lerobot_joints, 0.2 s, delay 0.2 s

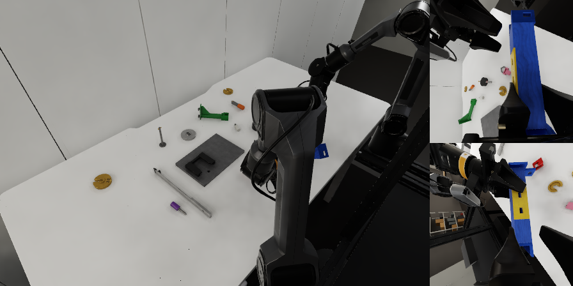R joints 12 96 -41 48 62 -61, 182 -113 135, -29 67 -69, 50 -51 -70, 46. L joints -40 112 -32 48 -45 42, 204 -16 83, 15 -81 -56, -65 35 -67, 40. Camera -30 517 686, 50 -52 -69, -72 -69 0
{"right_j1.pos": 12.3, "right_j2.pos": 96.5, "right_j3.pos": -40.8, "right_j4.pos": 48.4, "right_j5.pos": 62.0, "right_j6.pos": -60.7, "right_grip.pos": 47, "left_j1.pos": -40.4, "left_j2.pos": 111.9, "left_j3.pos": -31.9, "left_j4.pos": 48.1, "left_j5.pos": -44.9, "left_j6.pos": 42.0, "left_grip.pos": 40}

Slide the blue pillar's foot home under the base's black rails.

{"right_j1.pos": 14.4, "right_j2.pos": 99.7, "right_j3.pos": -40.2, "right_j4.pos": 51.9, "right_j5.pos": 60.1, "right_j6.pos": -63.4, "right_grip.pos": 46, "left_j1.pos": -40.4, "left_j2.pos": 111.8, "left_j3.pos": -31.8, "left_j4.pos": 48.3, "left_j5.pos": -45.6, "left_j6.pos": 41.3, "left_grip.pos": 0}
